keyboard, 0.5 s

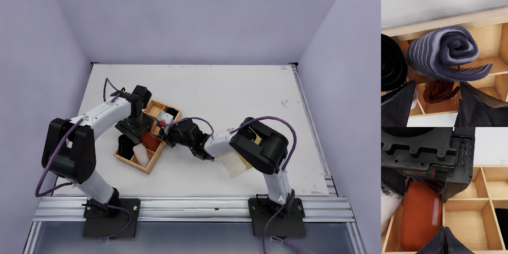R -131 799 380, -86 32 40, 42 0 91, 3. L -203 794 379, -21 97 12, 57 2 82, 64. Camera 860, 0 89 46, 100 0 0

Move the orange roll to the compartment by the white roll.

R> x3 L> a3 r41 s2 e1 z6
